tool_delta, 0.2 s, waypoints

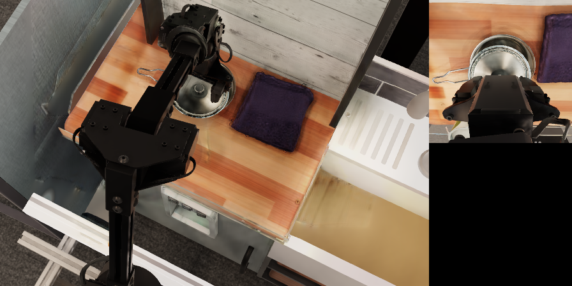R -23 810 395, -5 99 -9, 90 1 -44, 48. Camera 865, 0 94 35, 100 0 0

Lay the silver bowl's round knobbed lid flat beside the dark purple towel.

R499498506500501500501
